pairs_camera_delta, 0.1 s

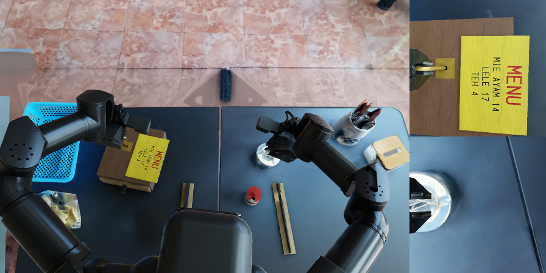R 256 42 1259, -31 30 90, 28 -88 39, 14. L -308 3 1178, -1 40 92, -23 89 -39, 4. Camera 1257, 1 -40 -92

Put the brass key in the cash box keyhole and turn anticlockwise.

R: rotation rx=+0.0 ry=+0.0 rz=-0.1 grip=+1 | L: position x=+1 y=+3 z=+6 rotation rx=+0.0 ry=+0.1 rz=+0.2 grip=-4
